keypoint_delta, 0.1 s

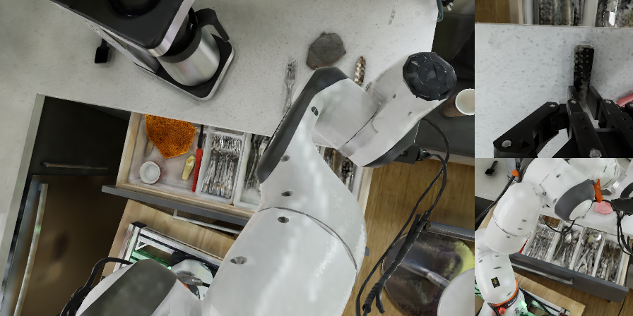R 180 729 145, -2 100 4, -98 -3 19, 17. Camera 753, -16 98 7, 99 16 0

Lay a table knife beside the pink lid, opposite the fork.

R502509502494498500521500496
